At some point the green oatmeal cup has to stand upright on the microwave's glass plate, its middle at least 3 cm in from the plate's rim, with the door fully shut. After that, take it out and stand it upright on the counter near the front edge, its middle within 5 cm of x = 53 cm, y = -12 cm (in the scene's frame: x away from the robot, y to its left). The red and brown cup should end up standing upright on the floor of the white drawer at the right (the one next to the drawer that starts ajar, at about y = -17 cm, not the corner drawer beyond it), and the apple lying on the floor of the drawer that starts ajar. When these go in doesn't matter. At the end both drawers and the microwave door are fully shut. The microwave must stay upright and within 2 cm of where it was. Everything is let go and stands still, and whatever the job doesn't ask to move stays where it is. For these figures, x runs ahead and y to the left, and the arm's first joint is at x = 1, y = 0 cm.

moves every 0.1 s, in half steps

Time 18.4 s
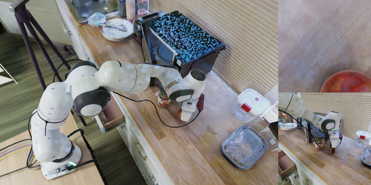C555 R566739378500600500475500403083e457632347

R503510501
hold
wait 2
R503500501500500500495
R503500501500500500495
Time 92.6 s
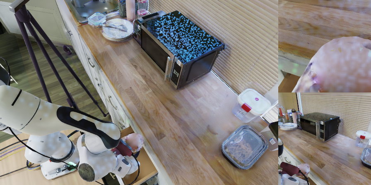C555 R494738328543575551576500435076e387609323

R496568489500510500500
R504570494499510498500
R506570494499510498500
R508566497499510498500
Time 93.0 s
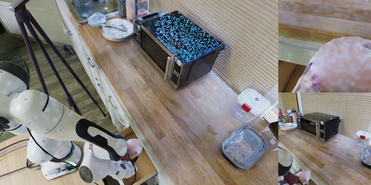C555 R493753327547575547571501429076e405608322

R506568498499508498500
R506570500499508498500
R508570497501510497500
R508570497499510498500
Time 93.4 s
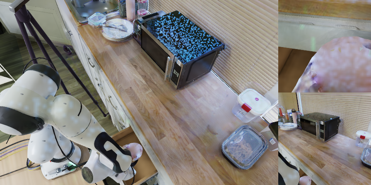C555 R493768327549575544566501425076e427612323

R508568499499508498500
R509562501499506498500
R509552501499506498500
R509540501
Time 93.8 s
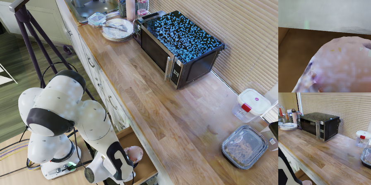C555 R494780327551575542563501422076e443619325

R507520502
R509516501
R511516501
R509522503e525518494
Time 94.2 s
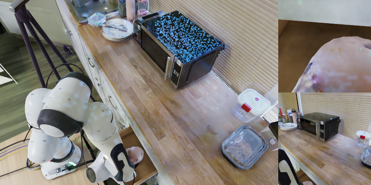C555 R495784328552575542562500422076e448622325

R509518503e521516493
R508510499
R506510498
R505512503
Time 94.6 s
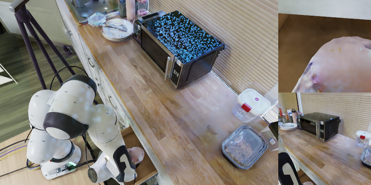C555 R496786328552575542562500422076e451624324

R505516503
R507510502
R504504501
hold
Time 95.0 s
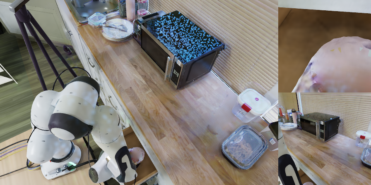C555 R496789329552575542562500422076e453626325

hold
hold
R502500499500502500514
R502500499500502500509
R502500499500500500506
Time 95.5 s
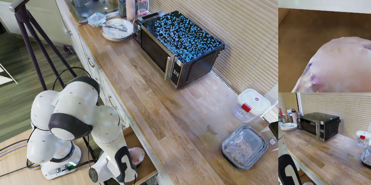C555 R497789329552575541562500421083e453626325

hold
hold
hold
R486482490
R472462480
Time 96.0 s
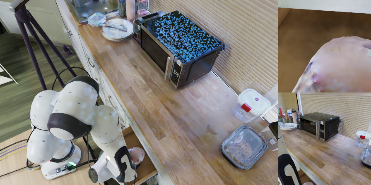C555 R495787328552575541562500422083e451625324

R464442468
R463438464500496500500
R463430453496484506494
R464418443491474510494
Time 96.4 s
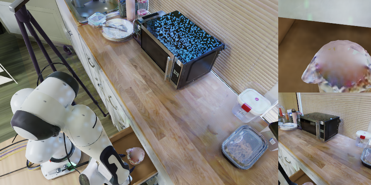C555 R487774319547577543568499427080e433615320

R459416440489474512460
R445430449489476512460
R433464459489480512460
R437480462491486510460
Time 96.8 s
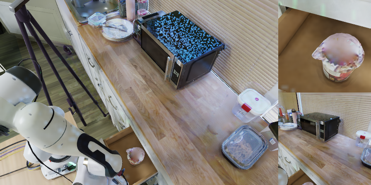C555 R477762308534584543579499439021e408609319

R434492467491488510470
R437496464491488510490
R440498465492488507500
R461502479495494504500
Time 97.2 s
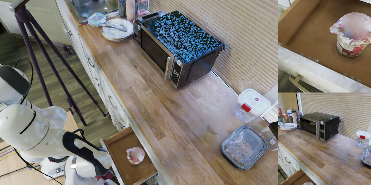C555 R464761301525588539584500446000e400608319

R480518490499498503500
R488532496498496501500
R486540490
R496530493
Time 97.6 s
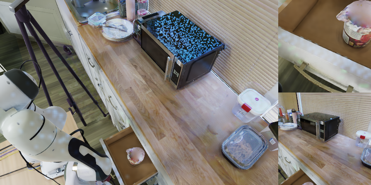C555 R461767300524589539585500447000e406609317

R503522497
R502520499
R501518497
R502514499
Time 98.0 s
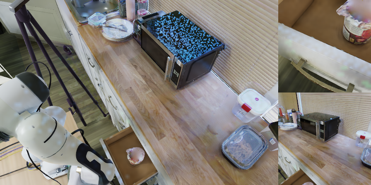C555 R461771300524589539585500447000e414610316

R502514499
R502514499
R502512499
R502508499
